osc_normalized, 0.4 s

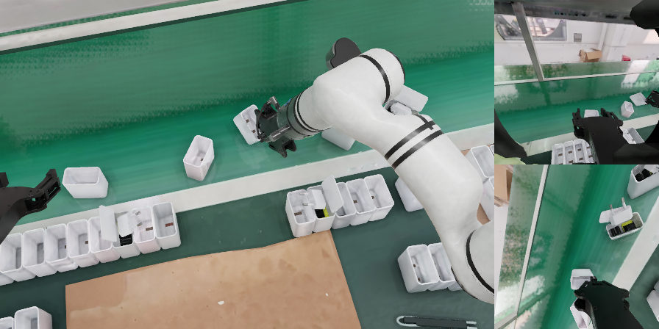R 587 -137 47, 43 19 -88, -81 -36 -47, 2. L 524 213 161, 81 -15 -57, -17 -99 2, 62. Camera 185 -12 706, 47 -11 -87, -23 -97 0

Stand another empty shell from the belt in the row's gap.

[-0.112, -0.124, 0.321, -0.008, 0.121, -0.103, 1.00, 0.000, 0.000, 0.000, 0.000, 0.000, 0.000, -1.00]
